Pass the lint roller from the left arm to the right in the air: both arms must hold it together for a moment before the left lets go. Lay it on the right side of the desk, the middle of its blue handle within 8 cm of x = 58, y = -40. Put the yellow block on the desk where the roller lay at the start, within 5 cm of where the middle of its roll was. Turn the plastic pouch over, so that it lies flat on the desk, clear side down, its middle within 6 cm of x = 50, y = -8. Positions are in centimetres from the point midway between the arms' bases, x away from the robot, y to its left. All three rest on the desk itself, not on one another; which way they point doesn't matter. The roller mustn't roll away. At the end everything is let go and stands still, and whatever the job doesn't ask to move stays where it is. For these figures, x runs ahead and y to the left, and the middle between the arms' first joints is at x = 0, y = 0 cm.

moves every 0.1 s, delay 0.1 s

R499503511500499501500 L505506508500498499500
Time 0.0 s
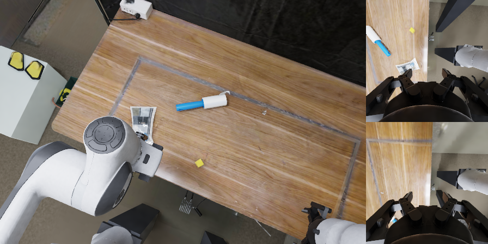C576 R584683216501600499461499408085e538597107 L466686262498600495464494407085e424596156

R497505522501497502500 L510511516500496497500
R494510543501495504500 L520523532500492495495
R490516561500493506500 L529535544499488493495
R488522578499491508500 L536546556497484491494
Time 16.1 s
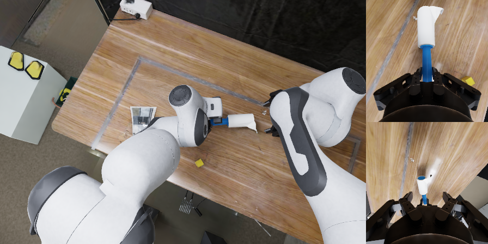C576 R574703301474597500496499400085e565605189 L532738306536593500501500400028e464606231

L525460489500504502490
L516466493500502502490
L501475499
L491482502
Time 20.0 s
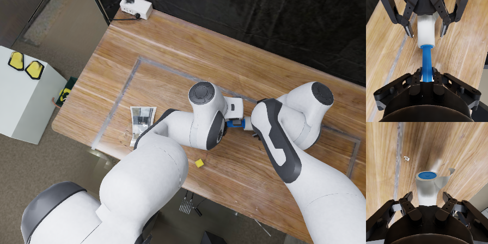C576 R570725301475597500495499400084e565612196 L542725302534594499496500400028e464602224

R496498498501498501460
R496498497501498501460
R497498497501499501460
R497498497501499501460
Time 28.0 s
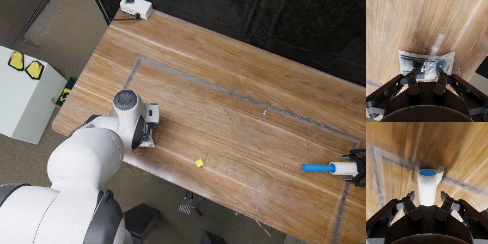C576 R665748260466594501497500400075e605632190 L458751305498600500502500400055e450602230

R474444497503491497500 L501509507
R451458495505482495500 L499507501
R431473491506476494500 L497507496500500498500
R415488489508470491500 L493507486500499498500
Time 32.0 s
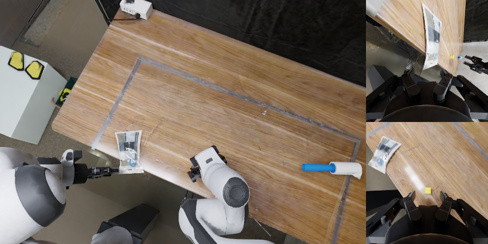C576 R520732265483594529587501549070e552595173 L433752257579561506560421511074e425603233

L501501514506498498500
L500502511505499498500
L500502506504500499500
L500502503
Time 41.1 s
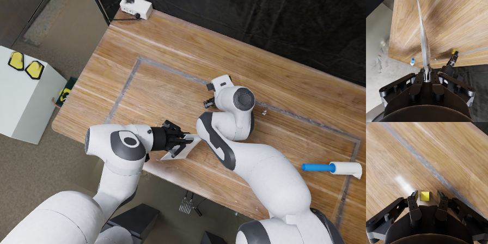C576 R537748335487593533593500538055e557635214 L511705284581557513467527591010e440589194

R540441465 L565540511449459493490
R554447449497498500500 L563548513452461493490
R563454438497498500500 L562553515455463494490
R567460431496498500500 L558558516459466495490
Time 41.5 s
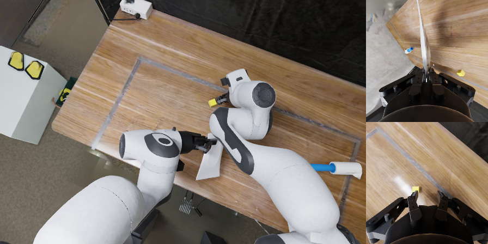C576 R550733332488593535593498536055e563625207 L531715283581556514445568548010e450592207

R566463429496498501500 L555560516463469496490
R563463430497497502500 L547558515469473497490
R560463431497497502500 L540554514475477498490
R558463433497497501500 L527544512482483500490
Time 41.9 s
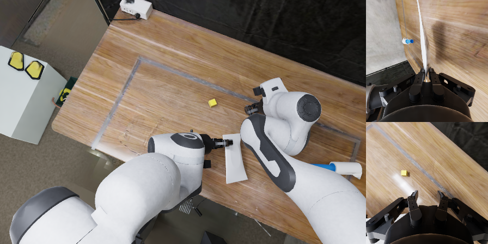C576 R575723318489593534593498536055e572613195 L548732285581557515442581506010e462601223

R557464434498497501500 L517535510488487501490
R552465437498497501500 L509523509493490501490e506518521
R548468441498497502500 L504514508496492502490e500511516
R535474449498498502500 L501505508498494502490
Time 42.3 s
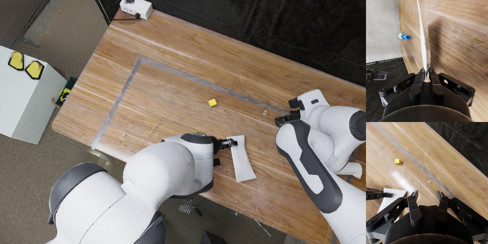C576 R598712304489594533593498536055e577604182 L554744285581557515443582491010e469609232

R524479458499498502500 L497500509499495502490
R505487470499497502500 L496499509500496502514
R491494478499497502500 L496500507500496502509
R483498484499497502500 L497501506500496502527
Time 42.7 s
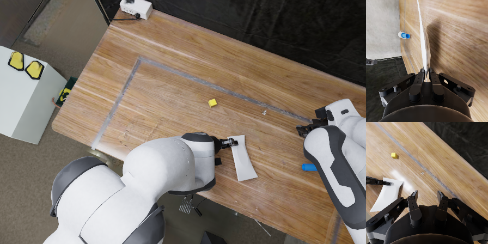C576 R611706296489594533593498536055e577601176 L555745286581557515444582489015e468611235

R482499486499497502500 L497503505500496502518e494502507
R484499486499498502500 L497503505500496502535e493503508
R486498486 L496504506500497502523
R489497487 L496504508501496503538
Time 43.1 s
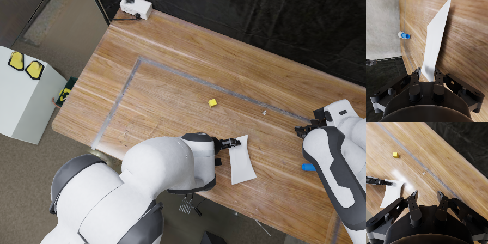C576 R609707295488594532593499537055e576600175 L555746285581557515444582489043e468612236

R493497489 L496505507501497503527
R497497493 L493503505500497503517
R500499497 L489502503500497503506
L481497502501497503500
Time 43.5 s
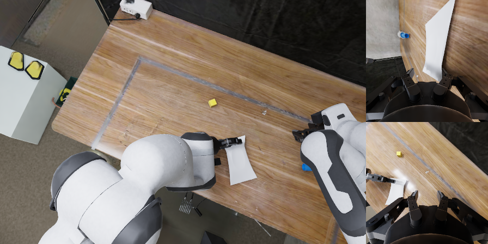C576 R606706292487594531593500538055e574598173 L555747286581557516444582489075e467613238

R501502502 L474493500502498503500e482488496
R501502503 L467482496504500504500e477479487
R500502503 L463471493506502504500
R500502504 L462457492508504505500
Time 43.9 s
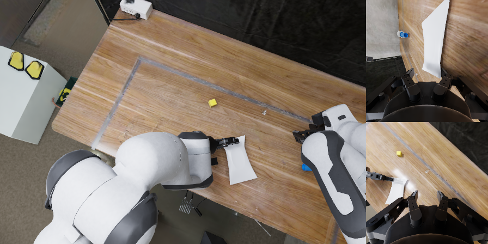C576 R606705291487594531593500538055e574598172 L551747287581557517444582490075e464612238

R500502504 L463447490510506505500
R500502503 L468447488510505505500
R501502503 L471452487508504505500
R501502503 L477467487505502504500
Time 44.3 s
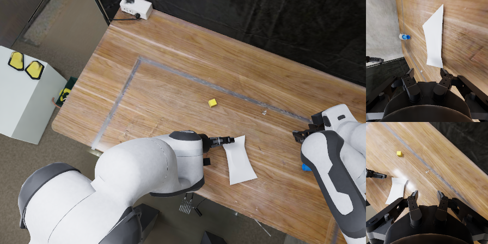C576 R606705291487594531593500538055e574598172 L545736287581557518442582502075e459605232

R501501503 L481480489501501504500
R501500504 L484490491499499503500
R501499504 L486494493498499503500
R501499503 L487495495498498502500
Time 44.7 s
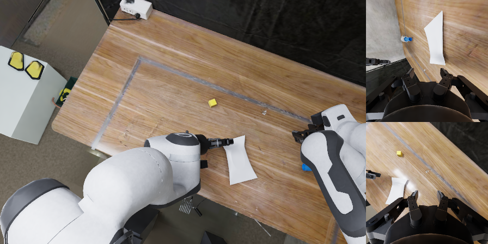C576 R606706291487594531593500538055e574598173 L542731285580557518441581507075e457600225

R501499502 L488494495498498502500
L489493496
L492493497
L495494498
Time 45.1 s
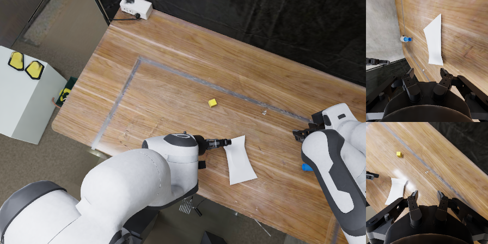C576 R606706292487594532593500538055e575599173 L540731284580558518441580504075e456599224

L498497498
hold
L501502500
L502503501
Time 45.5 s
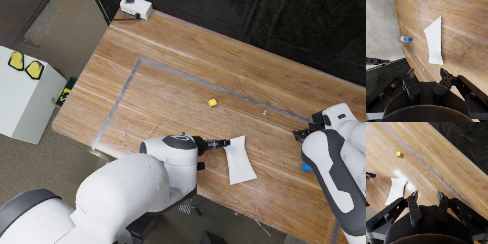C576 R606706292487594532593500538055e575599173 L539729284579559518440580504075e455598221

L502503502
L502503502
L502503502
L502503502
L502503502
L502503502
L502503502
L502503502
L502503502
L502502502
L502501502
L501501502
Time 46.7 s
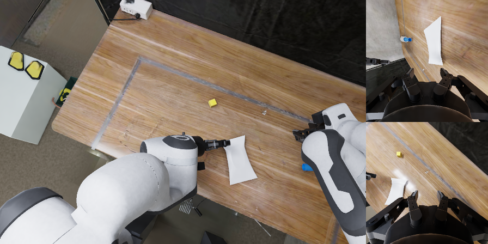C576 R606706292487594532593500538055e575599173 L539729284579559518440580504075e455598222

hold
hold
hold
hold
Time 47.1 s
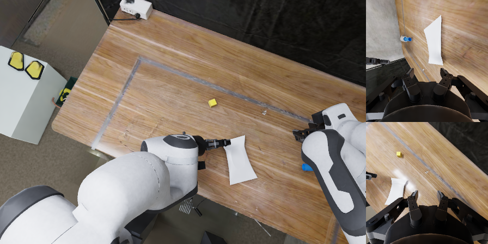C576 R606706292487594532593500538055e575599173 L539730284579559518440580504075e456598223

done
